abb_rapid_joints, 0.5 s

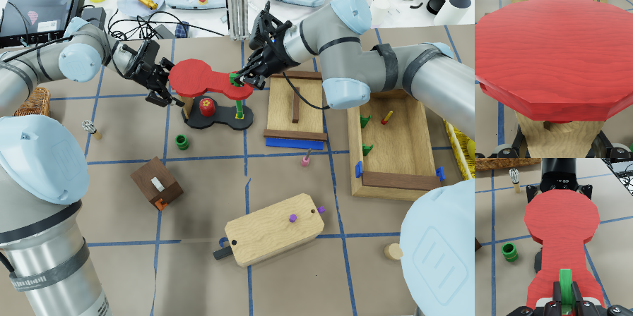R joints 95 -61 90 -138 -49 -66, 676 3 203, 17 68 -71, 97 -22 1, 13. L joints -81 -137 -70 -87 45 122, 717 169 87, -17 -74 -65, -98 22 0, 64. Camera 174 -3 817, 41 3 -91, -3 -100 -4
T_ROB_R: MoveAbsJ [95.3,-60.8,89.7,-137.9,-48.7,-65.6], vmax, fine, tool0;
T_ROB_R: g_MoveTo 12.6;
T_ROB_L: MoveAbsJ [-80.6,-136.6,-70.1,-87.2,45.1,122.5], vmax, fine, tool0;
T_ROB_L: g_MoveTo 64.2;

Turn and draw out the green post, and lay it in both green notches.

T_ROB_R: MoveAbsJ [95.3,-62.0,88.4,-135.2,-48.6,-65.9], vmax, fine, tool0;
T_ROB_R: g_MoveTo 0.0;
T_ROB_L: MoveAbsJ [-80.6,-136.7,-70.3,-87.1,45.1,122.4], vmax, fine, tool0;
T_ROB_L: g_MoveTo 23.7;
